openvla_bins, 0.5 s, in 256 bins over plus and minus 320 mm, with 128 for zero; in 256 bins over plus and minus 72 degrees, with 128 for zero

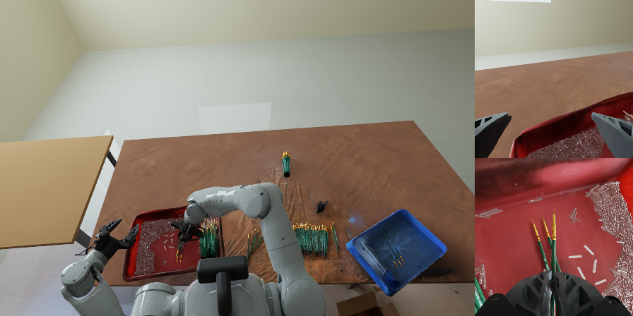R -246 373 1092, -38 75 53, -91 -41 -7, 4. L -458 277 1009, 29 -52 80, 96 21 -21, 79. Camera 1152, -3 -65 -76

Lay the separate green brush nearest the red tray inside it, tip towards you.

128 136 137 127 104 100 0 128 128 128 128 128 128 255
